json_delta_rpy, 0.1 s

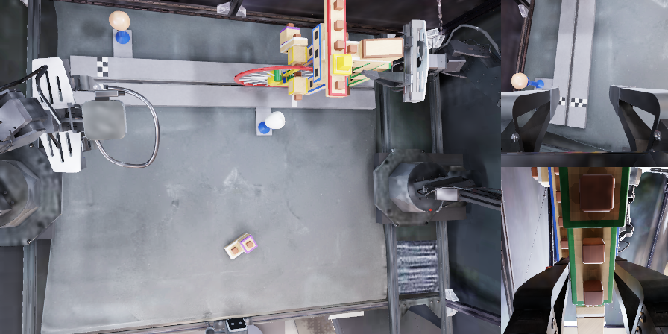R 239 -204 270, -1 98 -21, -100 -3 -9, 31. L 131 270 248, 30 -50 -81, -95 -12 -28, 50. Camera -4 197 870, 7 -27 -96, -2 -96 27

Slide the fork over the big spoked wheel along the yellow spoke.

{"right": {"position": {"x": -0.2, "y": 2.1, "z": -0.7}, "grip": 0.00}, "left": {"grip": 0.79}}
